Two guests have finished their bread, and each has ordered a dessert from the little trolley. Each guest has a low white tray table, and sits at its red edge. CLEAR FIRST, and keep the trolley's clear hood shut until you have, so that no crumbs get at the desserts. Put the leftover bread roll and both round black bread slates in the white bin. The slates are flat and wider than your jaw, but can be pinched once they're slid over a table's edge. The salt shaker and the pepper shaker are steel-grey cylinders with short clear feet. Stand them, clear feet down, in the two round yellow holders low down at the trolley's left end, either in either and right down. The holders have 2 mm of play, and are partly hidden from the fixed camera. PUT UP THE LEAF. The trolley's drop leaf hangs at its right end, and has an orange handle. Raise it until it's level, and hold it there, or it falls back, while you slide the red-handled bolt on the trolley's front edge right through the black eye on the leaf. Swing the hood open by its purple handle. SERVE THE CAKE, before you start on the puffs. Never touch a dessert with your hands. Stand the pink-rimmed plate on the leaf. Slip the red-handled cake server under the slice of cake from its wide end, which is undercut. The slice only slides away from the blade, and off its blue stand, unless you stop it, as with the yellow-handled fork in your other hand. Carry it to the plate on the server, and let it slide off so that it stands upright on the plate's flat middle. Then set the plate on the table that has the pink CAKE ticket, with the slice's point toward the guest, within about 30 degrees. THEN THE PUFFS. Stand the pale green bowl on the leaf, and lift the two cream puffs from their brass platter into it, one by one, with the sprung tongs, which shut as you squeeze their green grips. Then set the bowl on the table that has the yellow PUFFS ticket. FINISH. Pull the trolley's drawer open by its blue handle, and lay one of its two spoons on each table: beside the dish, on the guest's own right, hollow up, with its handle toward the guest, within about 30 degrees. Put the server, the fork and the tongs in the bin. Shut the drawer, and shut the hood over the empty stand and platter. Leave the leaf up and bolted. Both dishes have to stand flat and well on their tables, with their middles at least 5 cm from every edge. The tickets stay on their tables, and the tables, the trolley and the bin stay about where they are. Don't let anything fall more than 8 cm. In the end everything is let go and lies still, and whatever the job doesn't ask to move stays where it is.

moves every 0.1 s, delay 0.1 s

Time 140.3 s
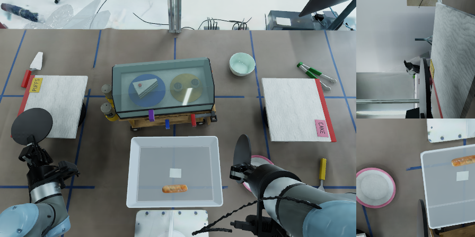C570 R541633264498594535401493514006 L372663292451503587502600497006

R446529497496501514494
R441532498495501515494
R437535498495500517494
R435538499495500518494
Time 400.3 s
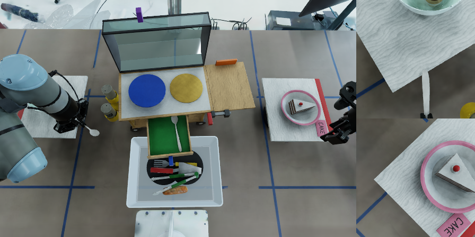C570 R620653294500600500572500569056 L407665305495600497546504589005

L375507507505456503495
L383504502505459503495
L407502498504467502495
L438501497502478501495
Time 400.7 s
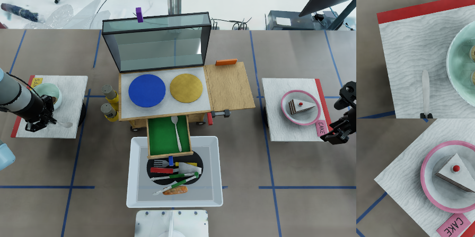C570 R620653294500600500572500569056 L379666307493600500513501599005

L463501497501487500495
L480501498500493500495
L490501499500496500495
L495501499
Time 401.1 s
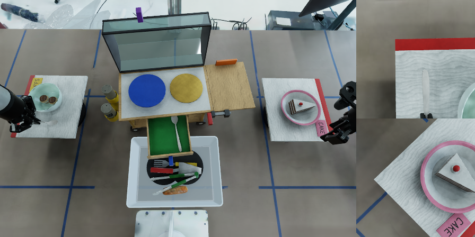C570 R620653294500600500572500569056 L371666307493600500503500600005

L497501499
hold
hold
hold
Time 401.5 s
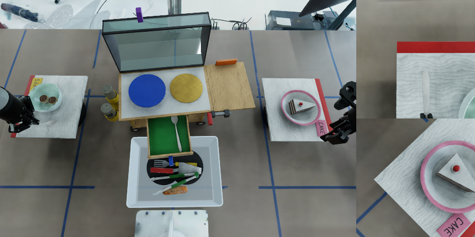C570 R620653294500600500572500569056 L370666307493600500501500600005

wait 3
R495501502
R481506509500503499500
R458512518500508499500
R430519527501513498500
R399522532501518498500
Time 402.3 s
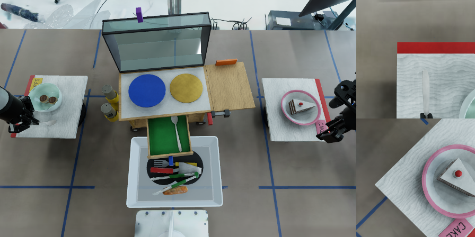C570 R616654296500600500574500568056 L369666307493600500501500600005

R370523532502522498500
R391517523502518499500
R374514517502520500500
R360508508503521500500
